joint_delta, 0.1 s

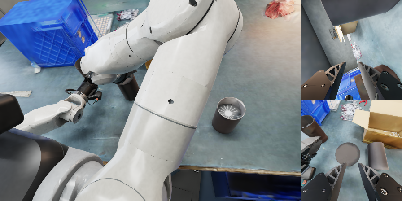R joints -150 73 144 -113 156 3 -48, 425 33 206, 51 19 -84, 35 -94 0, 34. L joints 85 -32 -45 -111 58 37 -1, 486 216 145, 98 -10 -19, -14 34 -93, 33. Camera 26 -281 730, 48 26 -84, 22 -96 -18

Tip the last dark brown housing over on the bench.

R497516509502502491493501 L500500500500500500500501
